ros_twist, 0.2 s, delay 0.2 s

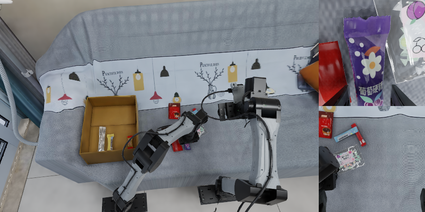R 273 -271 303, 48 1 -88, 2 -100 -1, 98. L 263 -107 27, 0 0 -100, 8 -100 0, 43. Camera -89 48 985, 53 -3 -85, -10 -99 -3

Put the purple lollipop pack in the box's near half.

right_twist: {linear: {x: 0.000, y: 0.000, z: 0.000}, angular: {x: 0.00, y: 0.00, z: 0.00}}
right_gripper: {position: 0.098}
left_twist: {linear: {x: 0.000, y: 0.003, z: -0.022}, angular: {x: 0.00, y: 0.00, z: 0.00}}
left_gripper: {position: 0.043}
